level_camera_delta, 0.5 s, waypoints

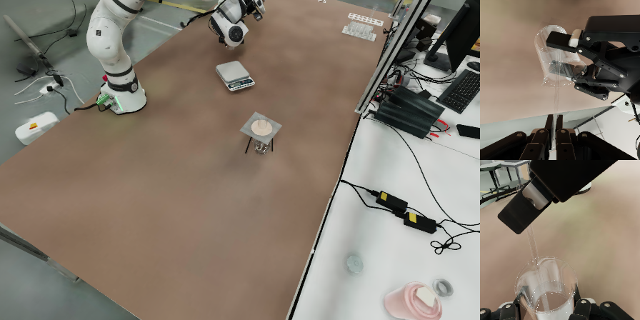R -8 843 1455, -7 59 80, 100 2 8, 53. L -25 752 1483, -76 58 -29, 12 -32 -94, 6. Camera 880, 5 81 58, 100 -6 0

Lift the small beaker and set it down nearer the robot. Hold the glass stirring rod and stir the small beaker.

R499501499501501499460 L498520510481508482494
